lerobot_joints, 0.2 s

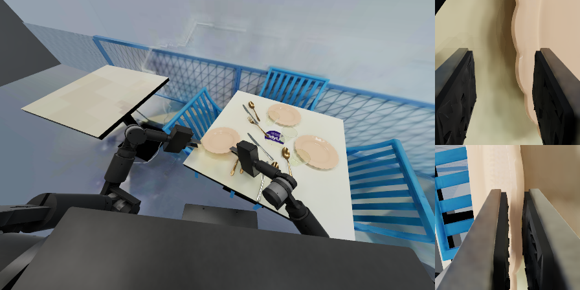R joints 100 -103 47 96 -5 -50 -87, 506 -38 54, 66 59 -46, -35 -30 -89, 5. L joints -102 -90 111 -110 -36 81 -54, 533 162 41, 32 -69 -64, 27 -59 76, 24. Torso joints 497. Base. Head 6 54. Camera 152 8 603, 56 6 -82, 10 -99 0
{"right_j1.pos": 100.5, "right_j2.pos": -102.5, "right_j3.pos": 46.9, "right_j4.pos": 95.7, "right_j5.pos": -4.7, "right_j6.pos": -49.5, "right_j7.pos": -86.9, "right_grip.pos": 6, "left_j1.pos": -101.6, "left_j2.pos": -90.3, "left_j3.pos": 110.6, "left_j4.pos": -110.2, "left_j5.pos": -35.9, "left_j6.pos": 81.2, "left_j7.pos": -53.9, "left_grip.pos": 28, "t1.pos": 496.8, "forward.pos": 0.0, "left.pos": 0.0, "turn_left.pos": 0.0, "pan.pos": 5.7, "tilt.pos": 54.4}

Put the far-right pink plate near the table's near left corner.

{"right_j1.pos": 101.5, "right_j2.pos": -102.9, "right_j3.pos": 46.6, "right_j4.pos": 95.3, "right_j5.pos": -4.8, "right_j6.pos": -52.2, "right_j7.pos": -86.6, "right_grip.pos": 0, "left_j1.pos": -101.6, "left_j2.pos": -90.3, "left_j3.pos": 110.6, "left_j4.pos": -110.2, "left_j5.pos": -35.9, "left_j6.pos": 81.2, "left_j7.pos": -53.9, "left_grip.pos": 29, "t1.pos": 496.8, "forward.pos": 0.0, "left.pos": 0.0, "turn_left.pos": 0.0, "pan.pos": 5.7, "tilt.pos": 54.3}
